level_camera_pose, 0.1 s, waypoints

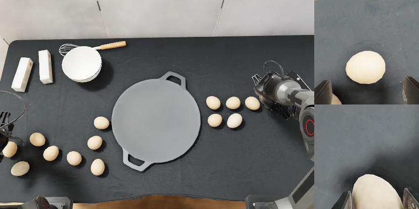R 360 831 357, 36 91 21, 49 1 -87, 44. L -475 787 200, -26 96 5, 15 -1 99, 64. Camera 866, -2 92 38, 100 2 0
R590708339536591521549501413044 L381697300474596505515499599064

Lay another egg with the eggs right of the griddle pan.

R590709339537591520547500412038 L381697300474597504514500599065
